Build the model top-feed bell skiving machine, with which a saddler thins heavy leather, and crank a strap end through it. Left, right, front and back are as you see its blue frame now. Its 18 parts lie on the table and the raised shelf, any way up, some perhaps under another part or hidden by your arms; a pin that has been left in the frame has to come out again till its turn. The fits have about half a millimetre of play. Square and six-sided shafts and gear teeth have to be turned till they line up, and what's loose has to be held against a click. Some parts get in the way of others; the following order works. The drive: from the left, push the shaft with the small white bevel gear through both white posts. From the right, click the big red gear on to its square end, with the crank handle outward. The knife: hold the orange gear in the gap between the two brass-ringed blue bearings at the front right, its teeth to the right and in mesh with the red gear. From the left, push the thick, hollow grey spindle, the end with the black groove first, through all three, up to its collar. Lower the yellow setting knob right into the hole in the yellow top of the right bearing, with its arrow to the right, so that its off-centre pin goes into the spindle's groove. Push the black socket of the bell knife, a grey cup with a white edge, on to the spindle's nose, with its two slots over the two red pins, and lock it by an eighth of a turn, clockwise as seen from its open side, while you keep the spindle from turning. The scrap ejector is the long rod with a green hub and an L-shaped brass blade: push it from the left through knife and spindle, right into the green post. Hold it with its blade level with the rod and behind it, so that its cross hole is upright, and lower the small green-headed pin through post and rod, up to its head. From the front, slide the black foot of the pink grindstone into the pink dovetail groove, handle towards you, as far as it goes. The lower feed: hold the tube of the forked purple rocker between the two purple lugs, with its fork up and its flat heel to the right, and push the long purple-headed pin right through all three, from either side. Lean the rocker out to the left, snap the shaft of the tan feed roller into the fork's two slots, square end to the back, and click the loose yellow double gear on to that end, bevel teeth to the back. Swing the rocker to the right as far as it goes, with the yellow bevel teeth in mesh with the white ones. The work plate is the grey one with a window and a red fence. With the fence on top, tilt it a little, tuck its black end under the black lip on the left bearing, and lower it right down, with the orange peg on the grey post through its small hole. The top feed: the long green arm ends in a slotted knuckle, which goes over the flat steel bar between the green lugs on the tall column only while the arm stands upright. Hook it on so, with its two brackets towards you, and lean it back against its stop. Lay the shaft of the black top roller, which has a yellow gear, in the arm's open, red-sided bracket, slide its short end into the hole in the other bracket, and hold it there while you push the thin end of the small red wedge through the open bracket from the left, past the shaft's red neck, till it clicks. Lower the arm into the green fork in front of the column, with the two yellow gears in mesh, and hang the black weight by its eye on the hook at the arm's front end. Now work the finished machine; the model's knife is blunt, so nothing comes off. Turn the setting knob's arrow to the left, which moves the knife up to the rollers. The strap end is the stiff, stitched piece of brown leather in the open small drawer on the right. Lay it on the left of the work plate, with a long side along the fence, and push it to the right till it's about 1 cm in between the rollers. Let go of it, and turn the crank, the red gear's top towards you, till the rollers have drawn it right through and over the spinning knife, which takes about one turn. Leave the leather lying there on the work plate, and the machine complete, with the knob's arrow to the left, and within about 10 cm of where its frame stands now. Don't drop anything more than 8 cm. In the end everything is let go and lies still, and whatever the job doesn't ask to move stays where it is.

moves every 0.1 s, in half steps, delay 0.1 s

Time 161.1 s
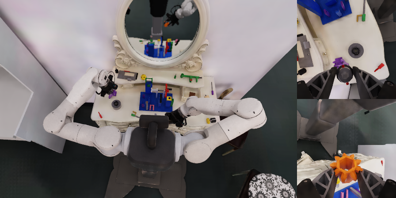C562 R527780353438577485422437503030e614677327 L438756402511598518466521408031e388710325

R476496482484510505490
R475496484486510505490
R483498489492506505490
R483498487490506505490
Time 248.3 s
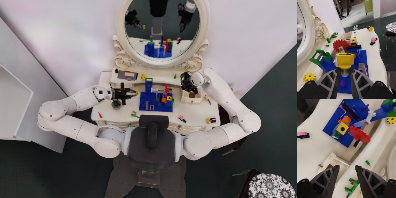C562 R553747408477592530441462571033e618702331 L481758397585546526510533406013e393682324

R286438508527426492500e420420599
R294446483525428488500e408406582
R314462461523430482500e399396565
R343482449520436478500e395394543
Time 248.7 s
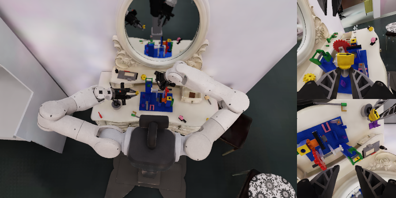C562 R510737405467589532412459524033e601686348 L481758397585546526510533406013e393682324

R375498442516444475500e396400523
R409510445514454473500e402412508
R436516457510464477500e417428497
R461518469506476481500e437446491
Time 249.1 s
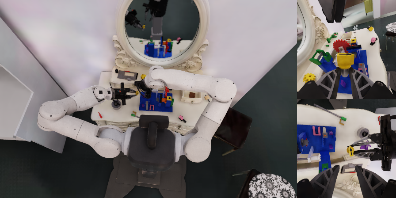C562 R488738394471591529404473488033e583669352 L481758397585546526510533406013e393682324

R483512485505488488500e461468491
R494504495504496496500e486488495
hold
hold
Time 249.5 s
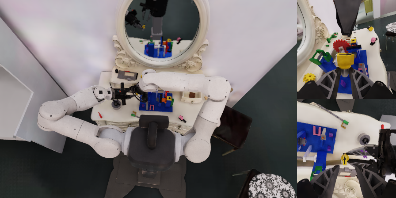C562 R486740392474592529404478483033e577664351 L481758397585546526510533406013e393682324

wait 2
R502498502500500500492
R502498502500500500492
R500500500500500500495
hold
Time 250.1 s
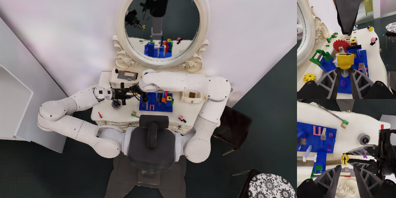C562 R486740392474592529404478482026e577664351 L481758397585546526510533406013e393682324

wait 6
R498510504
R499520506498500502500
R499526506
R499524506
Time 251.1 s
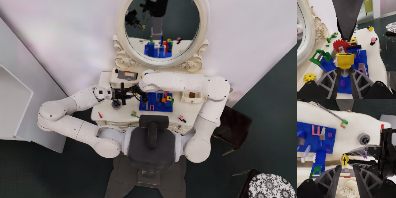C562 R486742393473592529404477482026e576665352 L481758397585546526510533406013e393682324

R499522506
R498520504498500502500
R498512502
R498512504
